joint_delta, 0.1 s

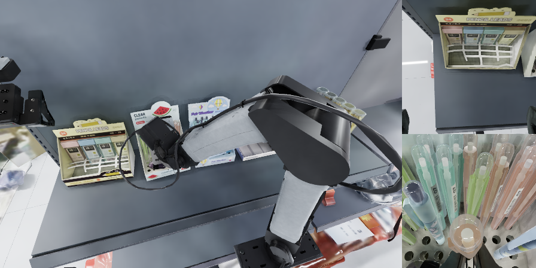R joints 44 97 51 1 30 28, 358 1 93, 78 6 -63, 7 -100 -1, 9. L joints 12 77 98 -83 6 12, 281 272 317, 49 0 -87, -2 -100 -1, 98. Camera -83 -4 562, 70 -18 -69, -25 -97 0

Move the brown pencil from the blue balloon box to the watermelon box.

R501509491521498497495
